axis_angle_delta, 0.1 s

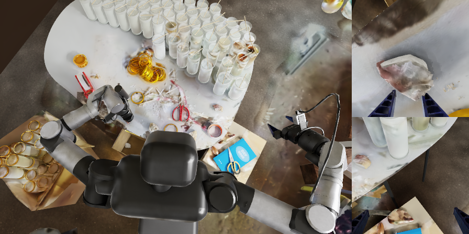R 331 -527 191, 71 37 -60, 45 -89 -2, 103. L 366 234 19, 4 -6 -100, 83 56 0, 33. Camera -7 -45 1110, 33 2 -94, 7 -100 1

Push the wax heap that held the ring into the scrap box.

left position: -1.8 2.7 0.0; rotation: 0.33 0.29 0.90 4.4; gripper: 3.1
